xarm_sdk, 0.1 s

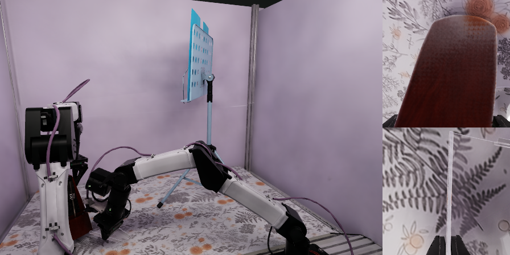R 260 218 35, 21 30 -93, 77 -64 -3, 2. L 350 332 191, -3 15 -99, 57 -81 -13, 52. Camera -486 170 531, 93 -30 -20, -31 -95 0
right.set_servo_cartesian([260.5, 217.7, 34.5, -178.3, -21.5, 49.8])
right.set_gripper_position(21)
left.set_servo_cartesian([350.0, 331.6, 190.6, -172.3, -3.6, 34.8])
left.set_gripper_position(477)

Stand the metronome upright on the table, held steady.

right.set_servo_cartesian([256.8, 213.7, 22.0, -180.3, -20.3, 49.5])
right.set_gripper_position(238)
left.set_servo_cartesian([348.5, 340.9, 195.8, -170.4, -5.3, 36.1])
left.set_gripper_position(377)
